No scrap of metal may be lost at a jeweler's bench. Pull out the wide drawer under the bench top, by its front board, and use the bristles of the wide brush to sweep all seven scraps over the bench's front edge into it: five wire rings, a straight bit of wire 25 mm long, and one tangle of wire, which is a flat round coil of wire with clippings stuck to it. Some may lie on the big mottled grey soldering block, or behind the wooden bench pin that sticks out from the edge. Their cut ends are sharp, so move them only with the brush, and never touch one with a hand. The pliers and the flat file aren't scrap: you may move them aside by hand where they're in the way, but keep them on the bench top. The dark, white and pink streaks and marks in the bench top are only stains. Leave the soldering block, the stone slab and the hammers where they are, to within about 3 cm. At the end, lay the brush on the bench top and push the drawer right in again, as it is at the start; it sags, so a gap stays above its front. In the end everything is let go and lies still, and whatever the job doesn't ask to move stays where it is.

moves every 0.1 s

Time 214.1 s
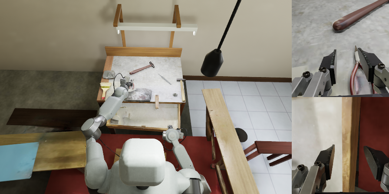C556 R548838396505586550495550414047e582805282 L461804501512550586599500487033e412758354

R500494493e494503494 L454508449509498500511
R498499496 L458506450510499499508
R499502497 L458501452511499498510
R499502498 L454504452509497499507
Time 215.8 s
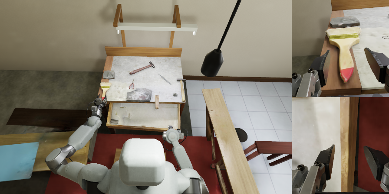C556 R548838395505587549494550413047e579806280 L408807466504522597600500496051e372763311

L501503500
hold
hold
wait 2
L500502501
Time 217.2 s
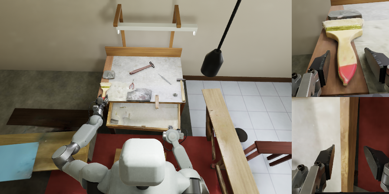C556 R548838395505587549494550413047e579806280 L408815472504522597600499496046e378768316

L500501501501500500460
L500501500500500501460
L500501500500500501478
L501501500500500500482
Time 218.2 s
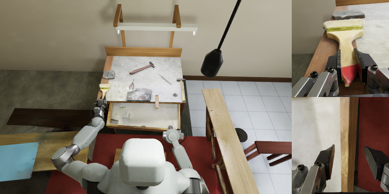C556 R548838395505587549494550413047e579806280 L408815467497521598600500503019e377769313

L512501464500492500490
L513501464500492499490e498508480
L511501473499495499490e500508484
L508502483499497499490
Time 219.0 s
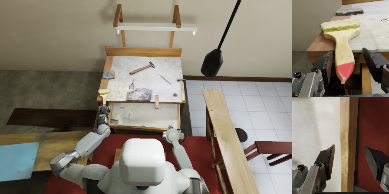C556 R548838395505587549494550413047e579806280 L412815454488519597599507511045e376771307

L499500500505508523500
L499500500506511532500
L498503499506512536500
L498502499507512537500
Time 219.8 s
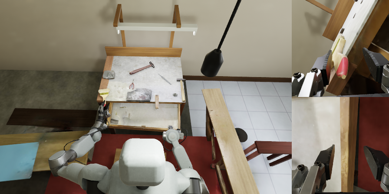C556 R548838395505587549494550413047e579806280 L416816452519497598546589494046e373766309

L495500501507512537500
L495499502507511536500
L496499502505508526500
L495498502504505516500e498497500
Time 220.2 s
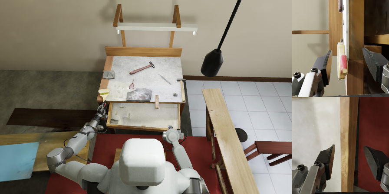C556 R548838395505587549494550413047e579806280 L415816453534499594504600500046e372761311

L497499501502502507460e500501498
L496498501500499501460
L500498500500500500465
L500499500500500500485
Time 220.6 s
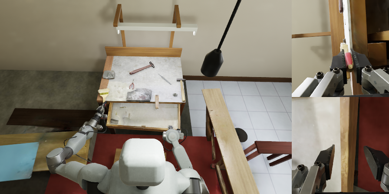C556 R548838395505587549494550413047e579806280 L415815453534498594500600502009e372761311

L499504499499500501492
L499504499499500501492
L499503499499500500492
L499503499
L499503499
L499503499
L499503499
L499503499
L500503499
L500503499
L500503499
L500503499
L500503499
L500503499
L500503499
L500503499
L500496499
L500490499
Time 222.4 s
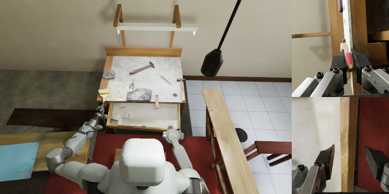C556 R548838395505587549494550413047e579806280 L415815453535499594500600501009e371760310

L502473502498501500492
L506456506496501499492
L519449520486503498492
L533449533477505496492
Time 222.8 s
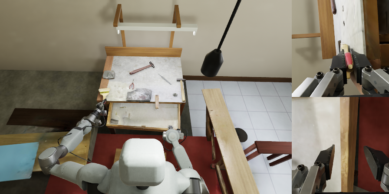C556 R548838395505587549494550413047e579806280 L418808456536520591500598479009e367752310

L540445539475506495492
L539448540475506495492
L538451541475506495492e527495557
L534453543474505496492e540491570
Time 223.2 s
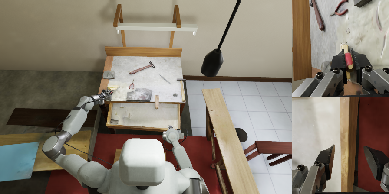C556 R548838395505587549494550413047e579806280 L434795468545555570499579439009e375746328

L532456544473504495492
L531458545473503496492
L517479534484500497492
L503498521494498498492
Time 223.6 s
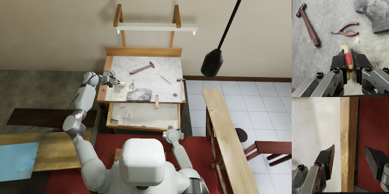C556 R548838395505587549494550413047e579806280 L447785479551572548497557418009e397738353

L493515504
L498509498
L501508488
L502509479
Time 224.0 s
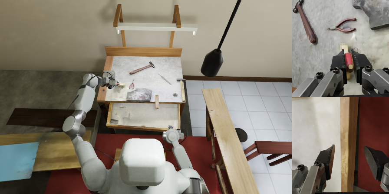C556 R548838395505587549494550413047e579806280 L444789477550572548500556417010e395739351

L502508471
L502507467
L503507465
L504506464500502501491e478512473
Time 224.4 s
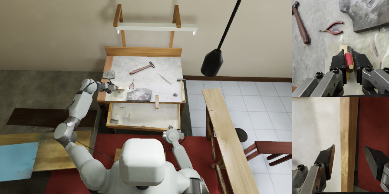C556 R548838395505587549494550413047e579806280 L443790466550572549500556417010e384742341

L504506464e480511474
L504505465
L504505465
L504505465
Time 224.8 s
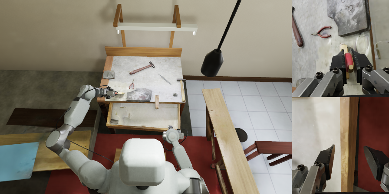C556 R548838395505587549494550413047e579806280 L443790453550571549499557418010e376744331

L504506466
L504506466
L504505469
L503505473498502500491
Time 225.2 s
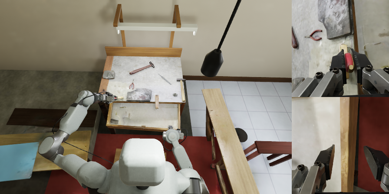C556 R548838395505587549494550413047e579806280 L443790442550571548499557418010e370743322

L503503475
L503502474
L503483483e495499490
L504463493e500498500
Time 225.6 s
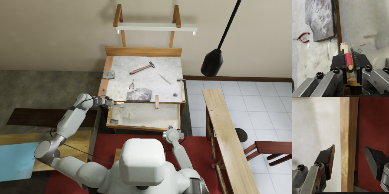C556 R548838395505587549494550413047e579806280 L443792432550575544497552415009e367742317

L522451519504501499492
L540463531504502499492
L555480536503503499492
L554489540503502499492
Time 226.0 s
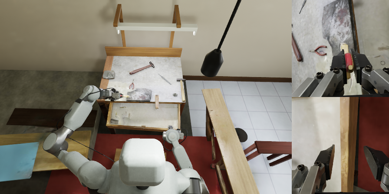C556 R548838395505587549494550413047e579806280 L459780442552573544494554416009e376744332

L556493540502502499492
L555493540501502499492
L549496537502502499492e543505539
L542500534e540506532
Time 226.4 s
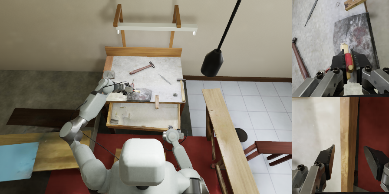C556 R548838395505587549494550413047e579806280 L480781455553574542491554417009e392746347

L523506518
L508510505
L498510498
L500508494
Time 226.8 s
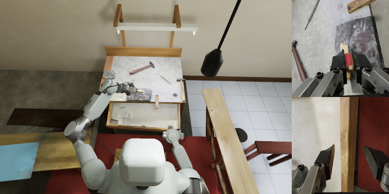C556 R548838395505587549494550413047e579806280 L483784457554572544492556417009e395749349

L500508488
L500507483
L500506485
L500506488
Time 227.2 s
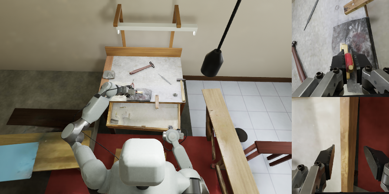C556 R548838395505587549494550413047e579806280 L483785453554571545493557418010e392750346

L501505493
L501505495
L501506497
L501506497
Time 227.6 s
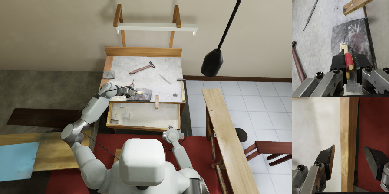C556 R548838395505587549494550413047e579806280 L483785452554571545493557418010e391750345

L501505497
L501505497
L501506497
L501506497
L501505497
L501505497
L501505497
L501505497
L501505497
L501505493
L500505490
L499506481
L499506475
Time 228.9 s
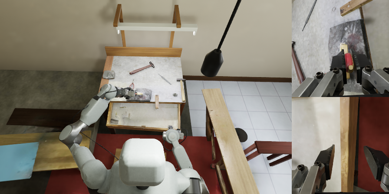C556 R548838395505587549494550413047e579806280 L482785448554571545493557418010e389751343

L499505470
L500505469
L500505471
L501505472
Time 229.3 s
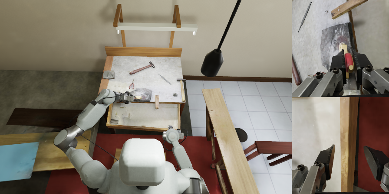C556 R548838395505587549494550413047e579806280 L481785438553572545493557418010e383751337

L501496476
L502487479
L520482499499499500491
L538475523502497499492
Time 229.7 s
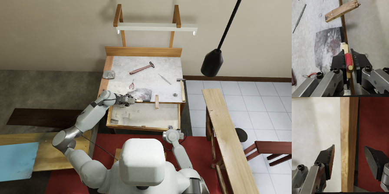C556 R548838395505587549494550413047e579806280 L482784432552574543493554416009e382750336

L554480534503496499492e545505543
L555490539502494499492e551506542
L560495539501494498492
L557495541502493499492
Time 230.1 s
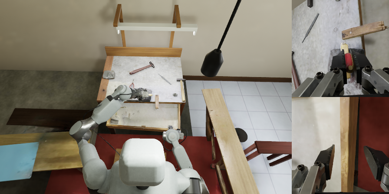C556 R548838395505587549494550413047e579806280 L507781447549573547500554416009e405752353

L557495540502493500492
L557495540501493500492
L556495540501493499492
L555496541501492499492
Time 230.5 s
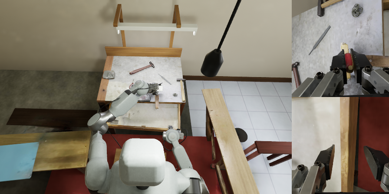C556 R548838395505587549494550413047e579806280 L531782460545573552508554416009e429749363

L543504534501493500492
L533511527501495500492
L514516515501497500492
L504516504
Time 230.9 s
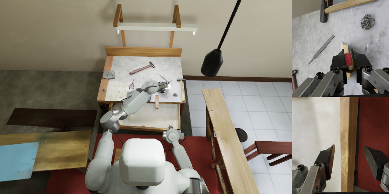C556 R548838395505587549494550413047e579806280 L543788467542573554512554417009e445748365

L501512498
L502509495
L503507488501501500492
L505507481500503500492e486503498
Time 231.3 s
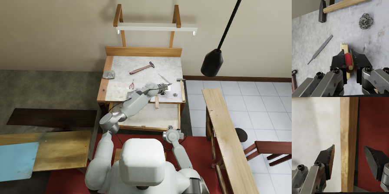C556 R548838395505587549494550413047e579806280 L543790465542572556511557418010e443751364

L507506477499504500492e486501499
L508505476499505500491
L509504474498506500491
L508505471498507500491
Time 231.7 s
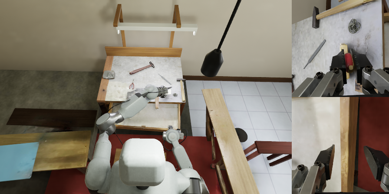C556 R548838395505587549494550413047e579806280 L545790457546572553506557418010e438752363

L506505468499508500491
L505505465499508500491
L504505464499507500491
L503505463498507500491
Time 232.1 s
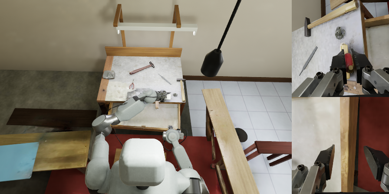C556 R548838395505587549494550413047e579806280 L545790446550572548498557418010e431754362

L502505465498506500491e480501496
L501505468499505500491e481500496
L500505471499505500491
L500505472499505500491
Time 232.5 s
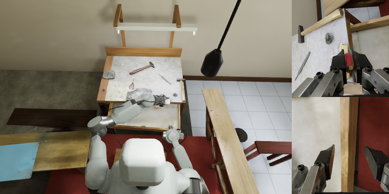C556 R548838395505587549494550413047e579806280 L544790436553571545494557418010e425754361

L501490478499504500491
L502476483499503500492
L512468517504505499492
L521469544508509497492
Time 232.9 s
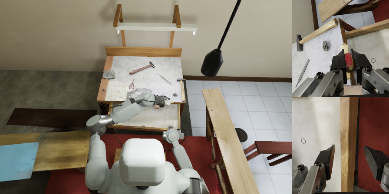C556 R548838395505587549494550413047e579806280 L548785433557572540485557419009e426751362

L525484561509510497492
L525494567509510498492
L523504563508508498492
L519509557507507498492
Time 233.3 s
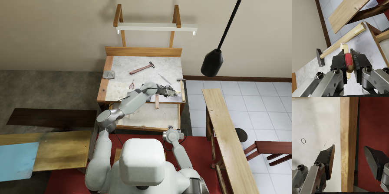C556 R548838395505587549494550413047e579806280 L560785454566565536474566429009e441745366

L508517535504503499492
L499521517
L498517502498499500492
L501512495496500501492e502497501
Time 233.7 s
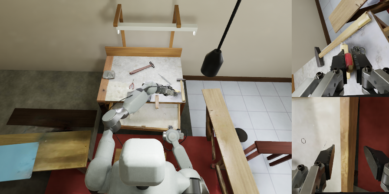C556 R548838395505587549494550413047e579806280 L560792460567565536474566429010e448744366

L498503486493500503492
L494499476489500505491e496492502
L491498470492501504490
L491498471496501501489
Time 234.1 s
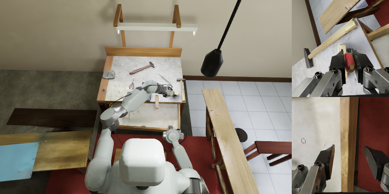C556 R548838395505587549494550413047e579806280 L558791453564571529471557423012e445742367

L492501469498500500489
L493502467499501500490
L494503466
L493504467
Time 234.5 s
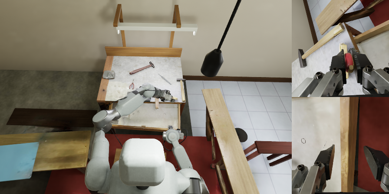C556 R548838395505587549494550413047e579806280 L553791441564572529471556423011e432745365

L495504469
L495504471
L495503473e482501495
L495504474e483500495
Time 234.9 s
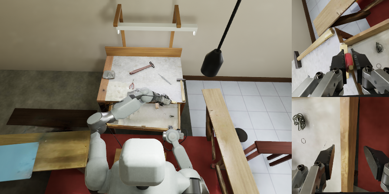C556 R548838395505587549494550413047e579806280 L550790432564571528471556423010e425747363

L496490480
L498474486
L501465498
L503466503503499499492
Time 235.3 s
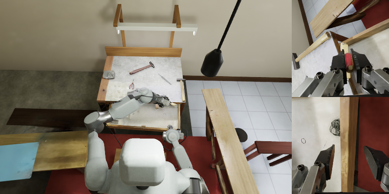C556 R548838395505587549494550413047e579806280 L548785426563573526470554421009e422744363

L502481504
L503487503
L503491502
L503491502
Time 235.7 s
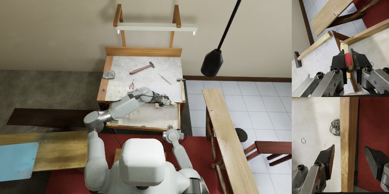C556 R548838395505587549494550413047e579806280 L548783427562574527470554422009e422743363

L503491502
L503493502
L502496501
L501498501
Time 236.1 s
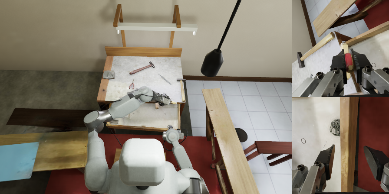C556 R548838395505587549494550413047e579806280 L548781427563573528471555422009e421742363

hold
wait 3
R500503502 L492500503
R500505504 L483499506501499499492
R501513507 L460498514503497499492
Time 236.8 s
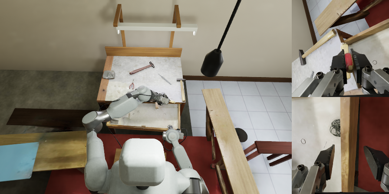C556 R548838395505587550494550414047e579806280 L546781428563572529471556422009e420742363

R501517510 L445498518504496499492
R501520510499500500495 L436499523505495499492
R501520511500500500495 L435498522506496498492
R501516508 L434500522506496498492
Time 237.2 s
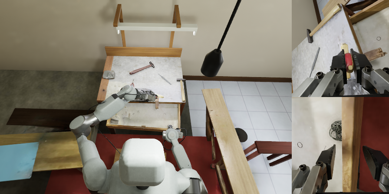C556 R549846400505586550494551414044e577806281 L519779439563567538478563426009e401744354

R500512504 L433501523506495499492e466510474
R499506502499499500460 L435504524506494499492e471512474
R499502501499499500460 L436506525506494499492
R501500507500500500467 L435510527507493499492
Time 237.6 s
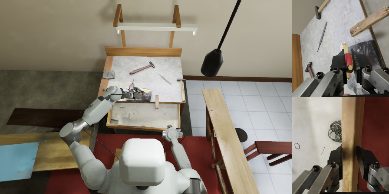C556 R548847401504587550495550414023e576806282 L497779448562562548483570430009e390746346

R502501511500500500478e504498512 L434511528507492499492
R502501527500500500478e501497525 L434516528507492500492
R503501539500500500478 L434517529507492500492e487513480
R504501547 L435518529507492499492e491514482
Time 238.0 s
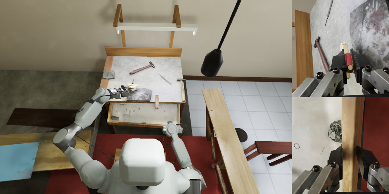C556 R549847409504587549495549413023e576806290 L473783461557555561491578438009e382749337

R504501548 L435517530508492499492
R504501549 L434519529508492500492
R504501549e498487543 L434519529507492500492
R504501548e499484542 L450525521504494500492
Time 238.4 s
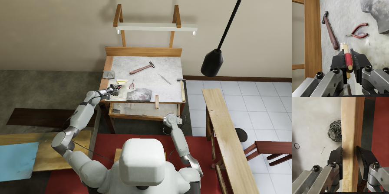C556 R550847430503587549494549413023e573802307 L446789475551545573499586448009e380753333

R504501547 L467529513502496500492e505514497
R503501539 L487530504e506515498
R503501530 L496528499
R502501523e502488520 L499524496500499500514
